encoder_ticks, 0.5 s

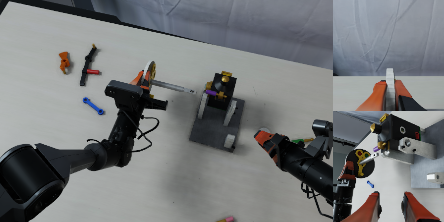R joints -10 91 -48 81 53 -45, 367 -185 204, 54 69 -48, -4 -55 -84, 26. L joints -24 117 -50 -33 -59 14, 483 133 168, 100 -4 -7, -4 -100 2, 8. Camera 68 -32 895, 41 10 -91, 25 -97 0
1933,3080,1502,2964,2653,1534,26,1772,3375,1474,1669,1377,2205,8

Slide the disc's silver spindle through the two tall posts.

1933,3080,1502,2964,2653,1534,26,1762,3403,1460,1670,1360,2204,0
